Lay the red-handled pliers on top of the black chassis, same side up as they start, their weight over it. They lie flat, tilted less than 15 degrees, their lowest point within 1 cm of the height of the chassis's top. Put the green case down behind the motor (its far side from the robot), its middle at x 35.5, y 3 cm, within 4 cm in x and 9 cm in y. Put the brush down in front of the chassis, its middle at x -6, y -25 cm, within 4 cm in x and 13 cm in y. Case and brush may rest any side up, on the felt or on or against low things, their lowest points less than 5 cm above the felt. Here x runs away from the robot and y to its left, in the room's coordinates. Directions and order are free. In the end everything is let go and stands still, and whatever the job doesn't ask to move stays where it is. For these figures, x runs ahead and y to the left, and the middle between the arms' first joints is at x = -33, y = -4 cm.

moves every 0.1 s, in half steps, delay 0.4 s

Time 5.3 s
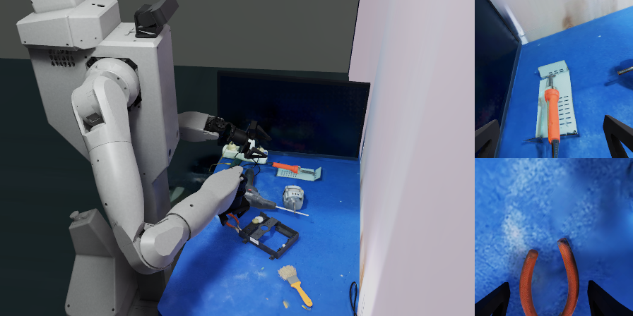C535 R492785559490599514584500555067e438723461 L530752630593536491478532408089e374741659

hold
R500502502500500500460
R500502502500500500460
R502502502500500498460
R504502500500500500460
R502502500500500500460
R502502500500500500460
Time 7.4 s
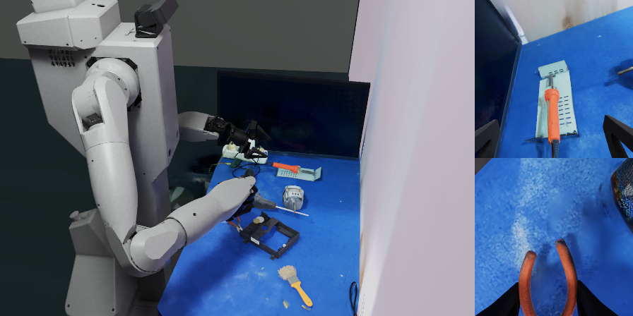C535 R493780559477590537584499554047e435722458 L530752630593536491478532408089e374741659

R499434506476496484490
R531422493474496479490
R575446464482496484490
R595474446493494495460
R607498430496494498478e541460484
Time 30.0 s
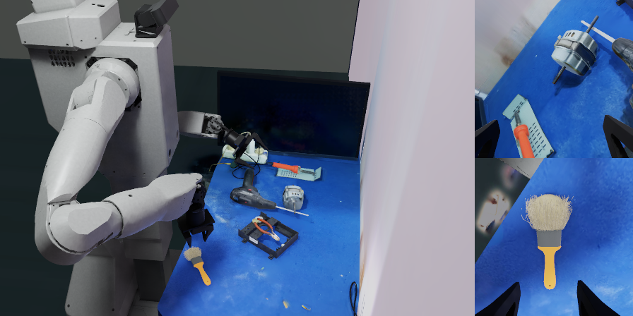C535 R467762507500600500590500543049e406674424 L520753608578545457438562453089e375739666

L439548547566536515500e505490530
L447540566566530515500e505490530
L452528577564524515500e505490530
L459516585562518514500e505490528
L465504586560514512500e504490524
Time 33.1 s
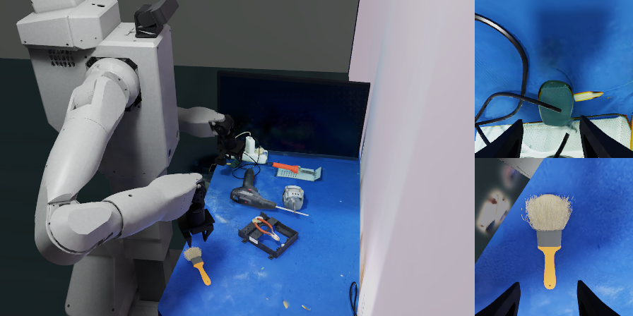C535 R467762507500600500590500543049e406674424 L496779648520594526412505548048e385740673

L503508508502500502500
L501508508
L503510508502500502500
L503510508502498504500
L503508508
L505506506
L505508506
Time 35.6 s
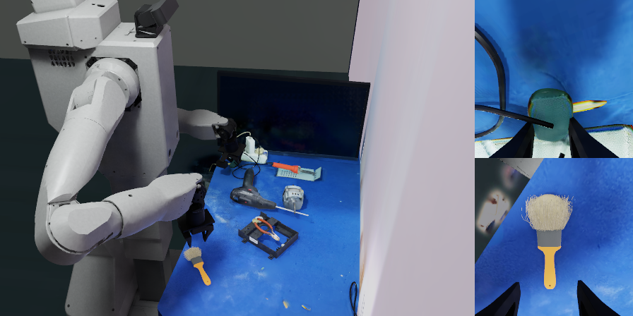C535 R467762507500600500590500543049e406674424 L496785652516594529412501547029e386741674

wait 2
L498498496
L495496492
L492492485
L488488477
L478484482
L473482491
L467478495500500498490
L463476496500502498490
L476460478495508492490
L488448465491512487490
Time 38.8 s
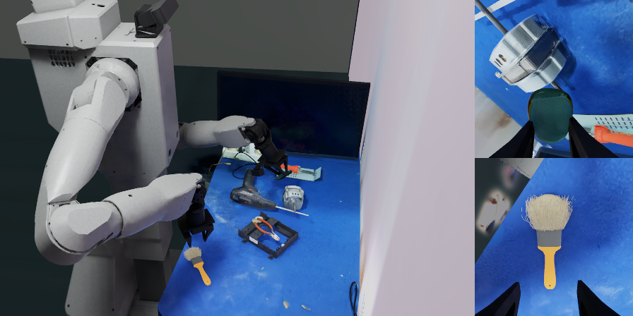C535 R467762507500600500590500543049e406674424 L545759592549587496436539567029e430751644

L612508422505494508490e612448422
L592530434511492513490e603444429
L556550456518490518490e579454444
L524558475518490520490
L505558493518490522490
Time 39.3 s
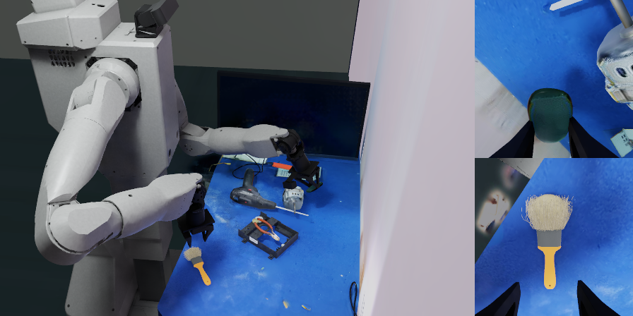C535 R467762507500600500590500543049e406674424 L571759575548588498435538566029e454745627

L497564494518490522490
L497558494516492520490e538470478
L499548492514492517490e540468482
L506526495511494511490
L506514501509496507490
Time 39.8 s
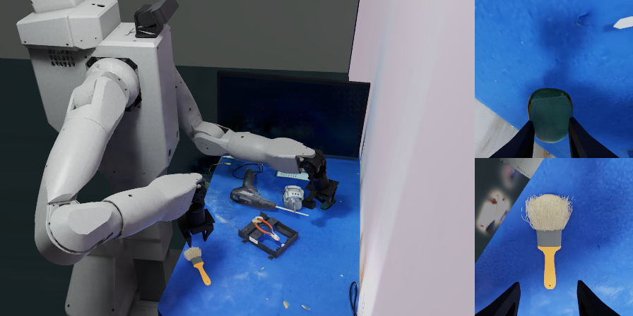C535 R467762507500600500590500543049e406674424 L581774567533593514425517564029e470735615

L500506498504498504490
L498500496
L500496496
L500496498
L500496496
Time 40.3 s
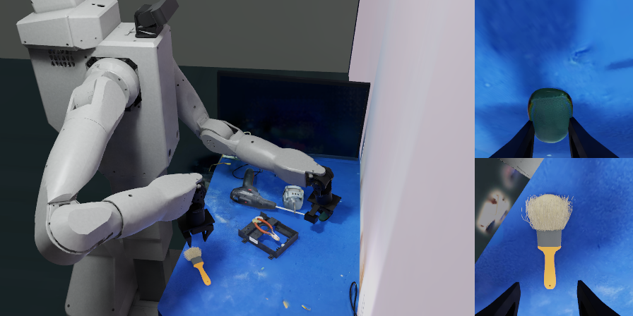C535 R467762507500600500590500543049e406674424 L581785567521595525421501561029e477730610

L500494496
L500496498
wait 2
L500500500500500500521
L500500500500500500521
L500500500500500500518
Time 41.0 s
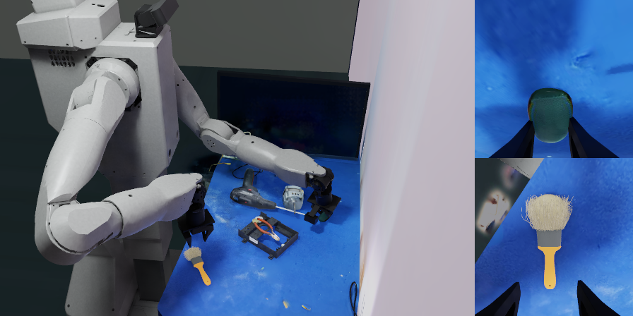C535 R467762507500600500590500543049e406674424 L580785567521595525421501561029e477729610

hold
hold
hold
hold
L500486500
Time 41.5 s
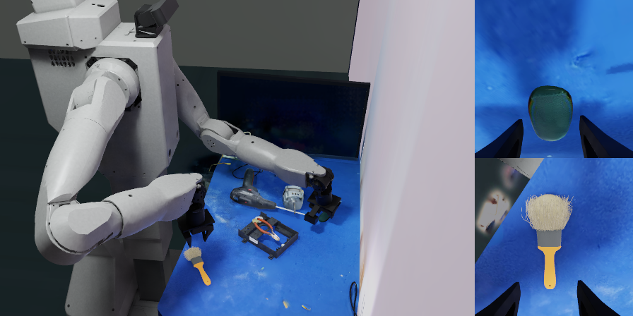C535 R467762507500600500590500543049e406674424 L580785567521595525421501561048e477729610

L500470500
L502442498493504491500
L504422498486508481500e487522552
L502422504484510478500e487524564
L502436516486508479500
L497462514489506487500
L495474507491506491500
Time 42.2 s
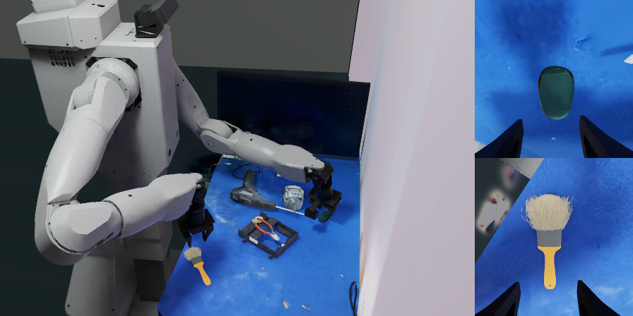C535 R467762507500600500590500543049e406674424 L581775564525594521422507563048e476730611

L498488502495504494500
hold
L498504498
L498506498
L498506500
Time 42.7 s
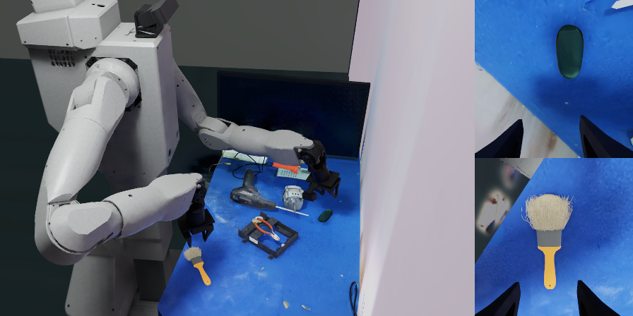C535 R467762507500600500590500543049e406674424 L581761567539591511428523565048e474734622

L498504500
hold
hold
hold
hold
hold
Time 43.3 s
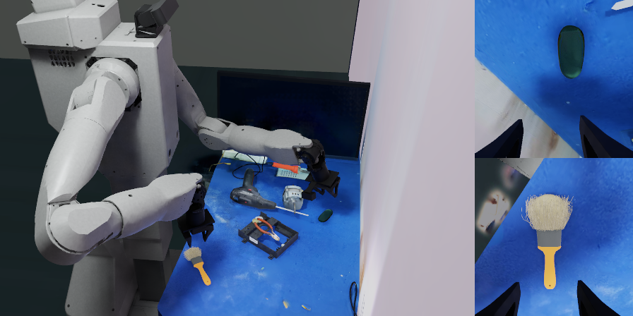C535 R467762507500600500590500543049e406674424 L581761566540591510428524565048e473735622

hold
hold
hold
hold
hold
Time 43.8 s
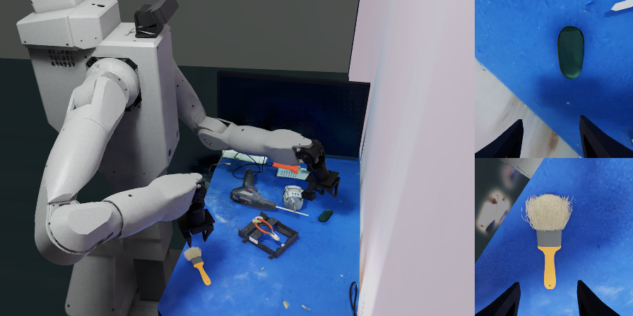C535 R467762507500600500590500543049e406674424 L581761566540591510428524565048e473735622

hold
hold
hold
hold
hold
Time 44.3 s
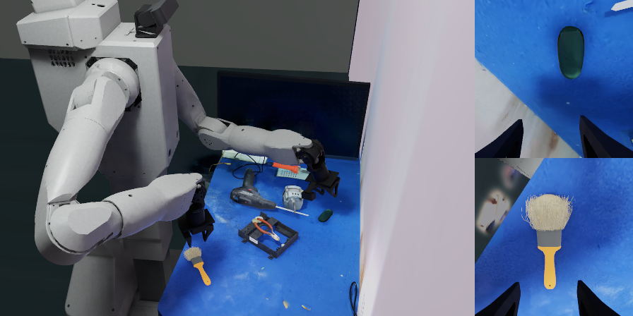C535 R467762507500600500590500543049e406674424 L581761566540591510428524565048e473735622

done
